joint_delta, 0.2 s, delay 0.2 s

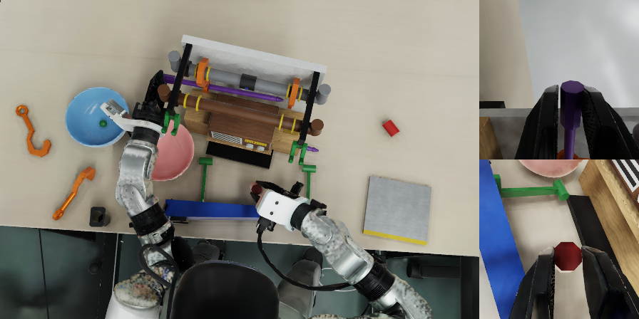R joints -23 -51 35 -37 22 33 19, 250 -18 69, 44 75 -49, 89 -32 31, 20. L joints -37 -3 42 -4 -85 35 27, 420 193 163, 100 -5 1, -1 0 100, 17. Camera 77 -5 940, 26 3 -97, 13 -99 0

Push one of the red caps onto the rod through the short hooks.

R638527434380464572318488 L500500500500500500500485
